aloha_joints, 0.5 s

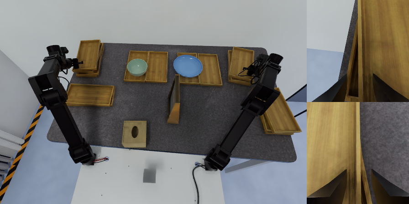R joints -34 148 133 -36 -11 -12, 554 -630 63, 62 -18 -76, -29 -96 -1, 31. L joints 24 129 107 -26 12 13, 554 511 89, 66 8 -75, 12 -99 0, 32. Camera -135 -31 834, 50 3 -86, 4 -100 -1
[0.423, 2.255, 1.859, -0.452, 0.209, 0.222, 0.35, -0.592, 2.581, 2.322, -0.622, -0.200, -0.214, 0.34]

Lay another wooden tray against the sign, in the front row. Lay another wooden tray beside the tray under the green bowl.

[0.419, 2.281, 1.860, -0.437, 0.200, 0.223, 0.00, -0.582, 2.595, 2.322, -0.600, -0.181, -0.208, 0.00]
